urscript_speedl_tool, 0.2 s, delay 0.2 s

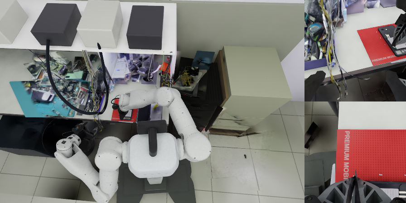R -272 1212 530, -34 94 3, 8 0 100, 4. L -439 1103 412, 26 58 77, 94 2 -33, 82. Camera 1257, -2 88 47, 100 2 0

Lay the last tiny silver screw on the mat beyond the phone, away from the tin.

speedl(in_tool([-0.012, 0.004, 0.024, 0.00, -0.01, -0.01]), a=5) # right
rq_move(254) # right
speedl(in_tool([0.000, 0.000, 0.000, 0.00, 0.00, 0.00]), a=5) # left
rq_move(0) # left
